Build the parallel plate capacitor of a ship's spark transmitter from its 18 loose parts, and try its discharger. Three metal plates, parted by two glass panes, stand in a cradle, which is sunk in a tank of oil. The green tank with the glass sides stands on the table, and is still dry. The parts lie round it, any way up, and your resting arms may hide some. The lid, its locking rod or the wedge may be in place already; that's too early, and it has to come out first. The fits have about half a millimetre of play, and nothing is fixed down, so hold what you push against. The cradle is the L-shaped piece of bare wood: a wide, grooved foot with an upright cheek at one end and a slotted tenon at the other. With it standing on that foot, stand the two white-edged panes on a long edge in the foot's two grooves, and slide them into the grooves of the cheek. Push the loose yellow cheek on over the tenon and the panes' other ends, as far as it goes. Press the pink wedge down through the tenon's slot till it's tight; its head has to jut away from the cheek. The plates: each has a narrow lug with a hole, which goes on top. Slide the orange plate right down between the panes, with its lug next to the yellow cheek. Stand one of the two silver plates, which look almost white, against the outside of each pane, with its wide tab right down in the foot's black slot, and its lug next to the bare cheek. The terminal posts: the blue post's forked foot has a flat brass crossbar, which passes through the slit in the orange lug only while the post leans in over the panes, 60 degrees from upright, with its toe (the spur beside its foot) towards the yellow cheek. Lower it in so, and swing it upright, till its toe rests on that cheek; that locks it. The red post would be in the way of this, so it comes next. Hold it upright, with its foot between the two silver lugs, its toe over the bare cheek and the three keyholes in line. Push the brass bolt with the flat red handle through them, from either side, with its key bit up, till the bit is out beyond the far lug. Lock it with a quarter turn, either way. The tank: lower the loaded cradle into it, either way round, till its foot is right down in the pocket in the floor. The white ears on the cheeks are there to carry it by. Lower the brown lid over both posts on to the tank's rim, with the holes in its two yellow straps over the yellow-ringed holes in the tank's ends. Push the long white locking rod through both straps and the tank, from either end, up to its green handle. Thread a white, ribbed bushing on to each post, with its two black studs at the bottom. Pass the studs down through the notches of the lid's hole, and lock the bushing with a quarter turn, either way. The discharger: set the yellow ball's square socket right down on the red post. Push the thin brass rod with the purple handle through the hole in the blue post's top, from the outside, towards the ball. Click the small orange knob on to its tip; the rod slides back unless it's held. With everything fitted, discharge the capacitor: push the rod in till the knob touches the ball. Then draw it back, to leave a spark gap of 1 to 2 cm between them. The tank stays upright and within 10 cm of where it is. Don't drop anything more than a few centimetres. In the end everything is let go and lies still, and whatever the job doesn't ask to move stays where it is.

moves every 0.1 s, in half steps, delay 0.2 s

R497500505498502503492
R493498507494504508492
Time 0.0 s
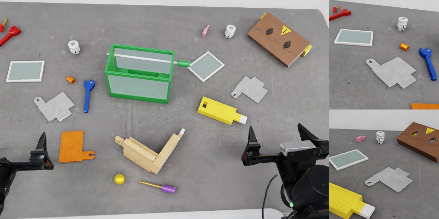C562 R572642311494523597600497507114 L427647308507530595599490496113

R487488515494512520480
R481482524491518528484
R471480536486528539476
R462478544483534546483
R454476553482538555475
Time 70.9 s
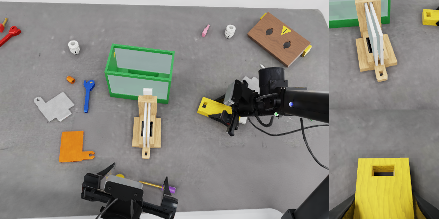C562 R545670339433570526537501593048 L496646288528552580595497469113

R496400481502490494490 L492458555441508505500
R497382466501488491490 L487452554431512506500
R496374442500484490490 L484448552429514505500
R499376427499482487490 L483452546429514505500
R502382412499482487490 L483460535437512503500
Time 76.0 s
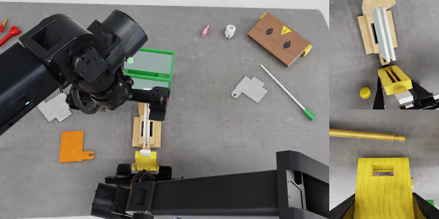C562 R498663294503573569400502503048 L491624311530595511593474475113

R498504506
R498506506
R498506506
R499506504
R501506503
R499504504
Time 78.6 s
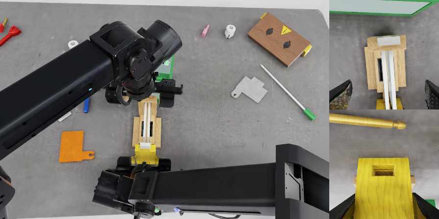C562 R497664298503573569400501503048 L498640327513597521599490489067

L503516514503494507500
L501514513503494507500
L499516512503494507500
L499516512503494507500
L501514513503494507500
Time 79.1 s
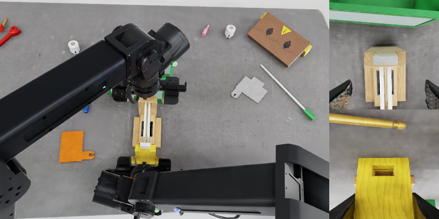C562 R497664298503573569400501503048 L499643330508597523599493493067

L500512510502496504500
L497508505
L496506502
L494506501
L494506501
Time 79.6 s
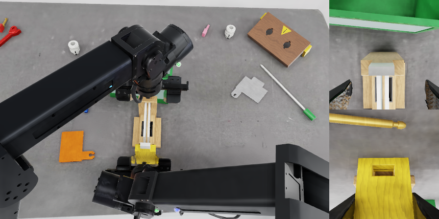C562 R497664298503573569400501503048 L500644331507597525600494494067

L494506501
L497504501
hold
hold
hold
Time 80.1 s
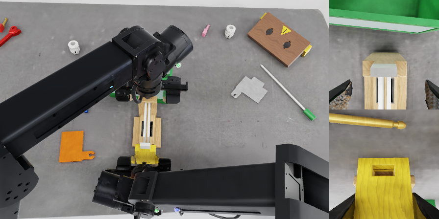C562 R497664298503573569400501503048 L500645332506597525600495495067

hold
L499516504
L498532511
L499526509
L502522508
L503524509
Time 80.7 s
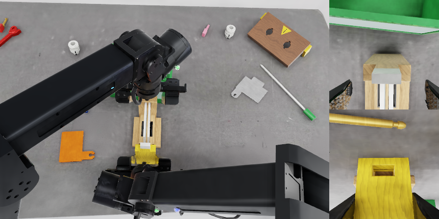C562 R497664298503573569400501503048 L499649333505597524600496496067

L503526509
L502522508
L501518506500500500500
L502514504
L502516504
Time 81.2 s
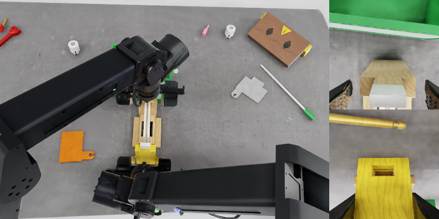C562 R497664298503573569400501503048 L499653334505597525600496496067

L501516506
L501516506
L502512504500502500460
L502506501500502500460
L502502501500502500460
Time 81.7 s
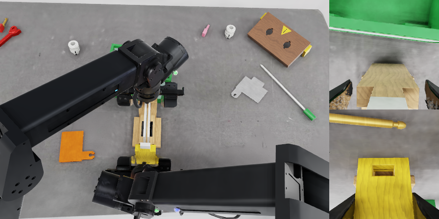C562 R497664298503573569400501503048 L499656335505597525600496496052

L502502501500502500460
L500502500500502500460
L502502501500502500460
hold
hold
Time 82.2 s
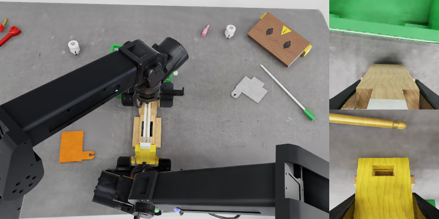C562 R497664298503573569400501503048 L499657335505597525600496496048

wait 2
R501500503
R501500506
R501498513
R503498521
R502498528
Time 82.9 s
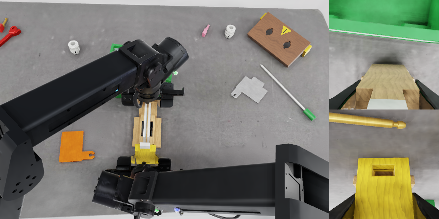C562 R497664299502573569400502502048 L499657335505597525600496495048

R503498531
R502498518
R501498513
R501498516
R503498521
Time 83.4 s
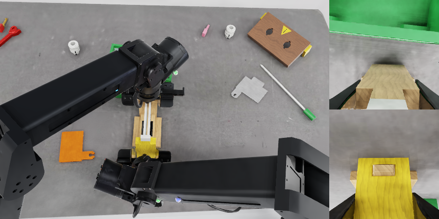C562 R497664303502573568400501502048 L499657335505597525600496495048

R502498526
R502498526 L501502496
R504498522 L499502494
R505498518 L499502494
R505498518 L499502494
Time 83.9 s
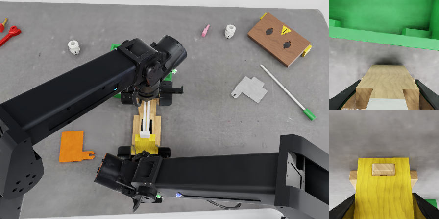C562 R497664304502574567400502500048 L499656337505596526600496496048

R505498518 L499502494
R505498518 L499500494
R505498518
R505498518
R505498518
R505498518
R505498518
R505498518
R505498518
R506498516
R505498518
R505498518
R505498518
R505498518
R505498518
R505498518
R504498515506504502490
R504496512508504503490
R503496514511504502490
R504496512511502502490
R504494512507502500490
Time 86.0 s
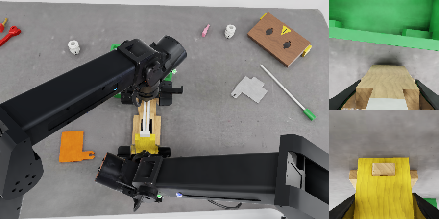C562 R497664305501573569400501501048 L499657336505597526600496496048

R503494514
R503494517
R503494517
R503492517
R503494517
